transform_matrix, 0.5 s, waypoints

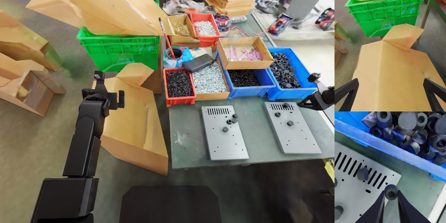R 584 -573 52, 31 15 -94, 46 -89 1, 20. L 596 264 104, 82 9 -56, 3 -99 -11, 99. Base. Camera 218 26 590, 52 0 -86, 0 -100 1
right matrix: 0.833 0.459 0.308 0.584 0.435 -0.888 0.148 -0.573 0.341 0.011 -0.940 0.052; gripper: 0.020
left matrix: 0.566 0.027 0.824 0.596 -0.080 -0.993 0.087 0.264 0.820 -0.115 -0.560 0.104; gripper: 0.099
base: 0.000 0.000 0.000

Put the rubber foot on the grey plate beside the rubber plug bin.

right matrix: 0.834 0.459 0.307 0.584 0.434 -0.889 0.148 -0.574 0.341 0.010 -0.940 0.041; gripper: 0.015
left matrix: 0.559 0.029 0.828 0.598 -0.080 -0.993 0.089 0.266 0.825 -0.116 -0.553 0.106
